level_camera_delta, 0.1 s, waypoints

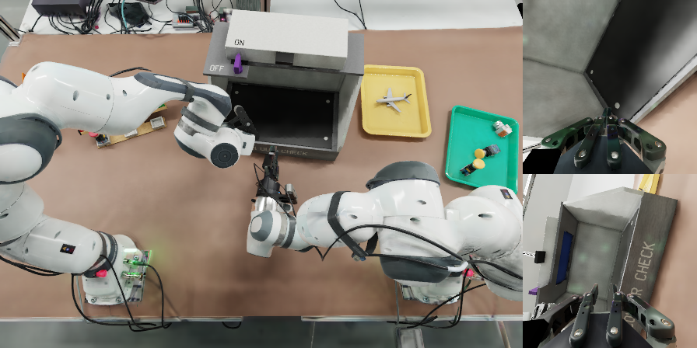R 32 918 420, 14 0 99, 24 97 -4, 30. L -140 921 524, -11 73 68, 47 64 -61, 0. Camera 1042, -1 94 35, 100 1 0

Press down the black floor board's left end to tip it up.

R505504507500498500499 L512502503502501497499
